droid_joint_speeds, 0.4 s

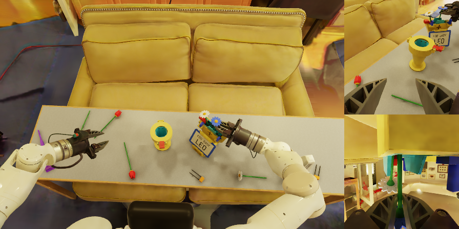R joints -4 -33 -50 -62 -65 47 -66, 513 -211 409, 47 88 -5, -88 47 -1, 5. L joints 53 23 -33 -113 -76 2 -42, 397 279 468, 52 -63 -58, -78 -63 0, 43. Camera 12 -34 1450, 46 2 -89, 4 -100 -1

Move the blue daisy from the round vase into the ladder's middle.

[-0.13, 0.00, 0.16, 0.07, -0.06, -0.02, 0.00, 1.00, 0.00, 0.00, 0.00, 0.00, 0.00, 0.00, 0.00, 0.48]
